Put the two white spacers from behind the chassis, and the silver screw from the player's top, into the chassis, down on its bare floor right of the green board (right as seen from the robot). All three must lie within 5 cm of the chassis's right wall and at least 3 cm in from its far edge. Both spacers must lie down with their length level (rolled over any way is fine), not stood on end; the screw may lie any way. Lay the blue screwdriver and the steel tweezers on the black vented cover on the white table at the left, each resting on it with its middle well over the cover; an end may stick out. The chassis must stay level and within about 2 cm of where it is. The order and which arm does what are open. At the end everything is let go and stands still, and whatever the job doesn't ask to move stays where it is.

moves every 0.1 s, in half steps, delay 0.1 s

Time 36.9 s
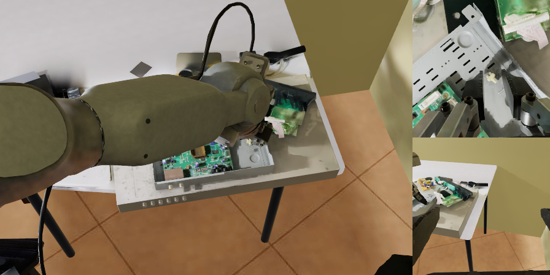C558 R589668339465523591593498536101e620676186 L520708376515593534589502455020e450593299

hold
hold
L498486500
L500470500
L475452503500516500500
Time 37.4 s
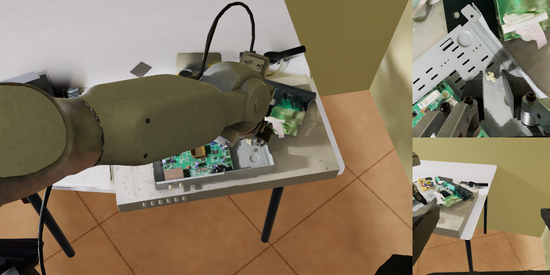C558 R589668339465523591593498536101e620676186 L520707376516593534589501455020e449592299

L452444507500532500500
L453464509500518502500
L480488506
hold
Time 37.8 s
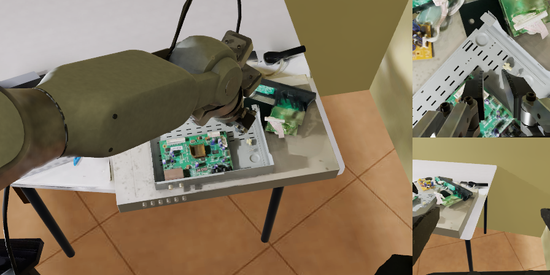C558 R589668339465523591593498536101e620676186 L513699377520593531583502444020e443588296

hold
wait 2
L469500500500514500500
L441500501500530500500
L442500505500518500500
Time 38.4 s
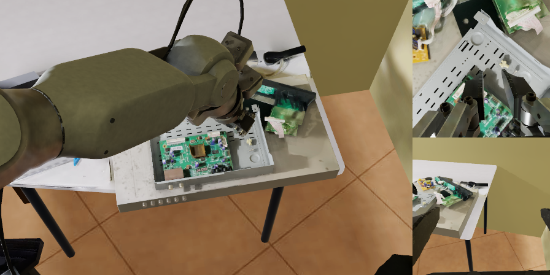C558 R589668339465523591593498536101e620676186 L511699376523593529577501436020e442587295

L446498508500518500500e494476489
L444496503500532500500e498472489
L439498510502518502500
L438498512502518500500
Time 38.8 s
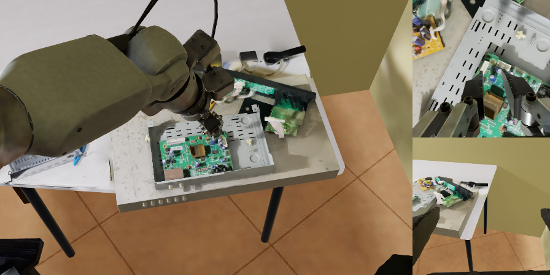C558 R589668339465523591593498536101e620676186 L500700377527593524565501424020e439585293

L440498505502532500500e491494494
L443498509502518500500e497492495
L441496511502518502500
L438496504500530500500
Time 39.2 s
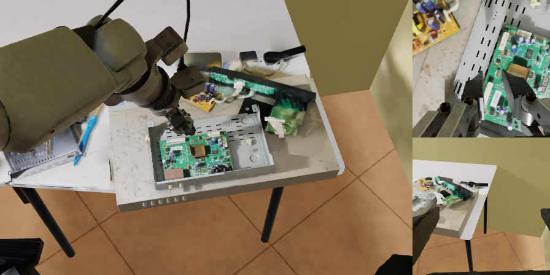C558 R589668339465523591593498536101e620676186 L490700377532593520551501414020e436584292

L445498512502518500500
L447502510500516500500e480522500
L457502502500524500500e482528500
L451500509502518500500
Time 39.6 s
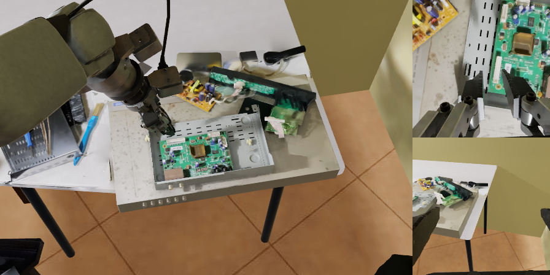C558 R589668339465523591593498536101e620676186 L481699378534593514534501406020e435586292

L470500506500510500500
L477500504500510500500
L475502503500512500500
L473502503500510500500
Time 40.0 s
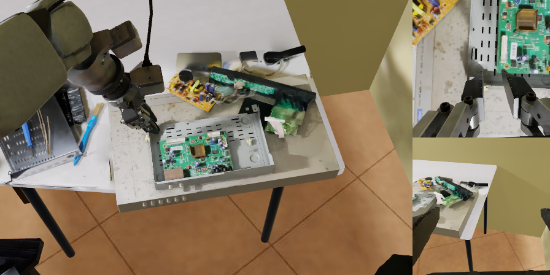C558 R589668339465523591593498536101e620676186 L475699379536593510525501403020e433589292

L477502504500508500500
L481502502500508500500
L481502502500506500500e488516500
L484502501500506500500e488516500
